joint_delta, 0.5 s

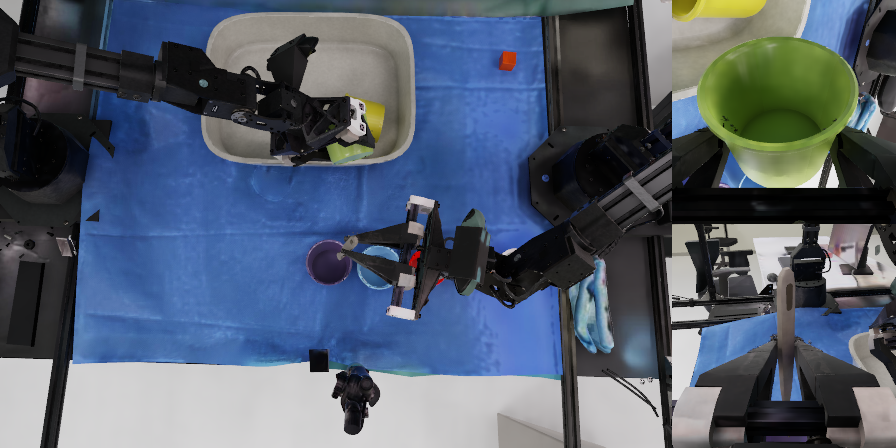R joints 41 4 41 63 -62 -40, -157 -47 244, 18 98 -1, 98 -18 1, 10. L joints 2 8 19 -8 21 -85, 7 -47 156, -1 -67 -75, 6 -74 66, 64. Camera -270 -28 896, 21 0 -98, 2 -100 0

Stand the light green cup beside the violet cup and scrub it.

R500500500500500500490 L366419753558141918459
